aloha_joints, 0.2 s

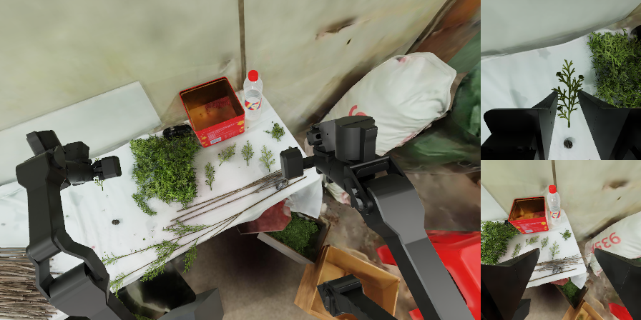R joints 0 71 73 -44 1 0, 354 -235 276, 74 -3 -67, -3 -100 1, 86. L joints 16 136 125 -59 7 17, 528 354 92, 36 -2 -93, -6 -100 0, 29. Camera 149 -3 769, 40 -11 -91, -28 -96 0
[0.272, 2.370, 2.186, -1.037, 0.118, 0.304, 0.34, -0.007, 1.245, 1.278, -0.773, 0.019, 0.007, 1.00]

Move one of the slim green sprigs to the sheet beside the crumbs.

[0.271, 2.365, 2.124, -0.977, 0.115, 0.299, 0.29, -0.007, 1.245, 1.278, -0.773, 0.019, 0.007, 1.00]
